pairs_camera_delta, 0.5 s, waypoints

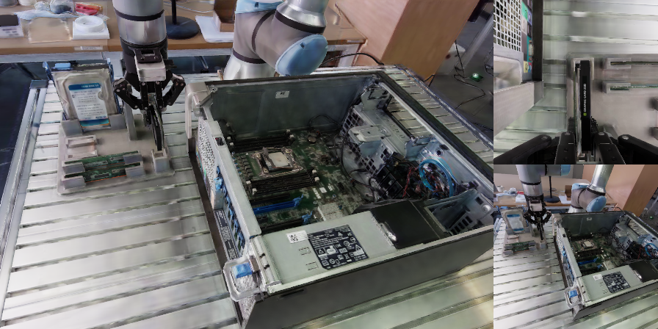R -192 -99 644, -12 68 72, -93 17 -32, 16. Camera 504, 12 -69 -72

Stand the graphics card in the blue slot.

position x=+28 y=-110 z=-125 rotation rx=+0.2 ry=-2.1 rz=-1.9 grip=-15
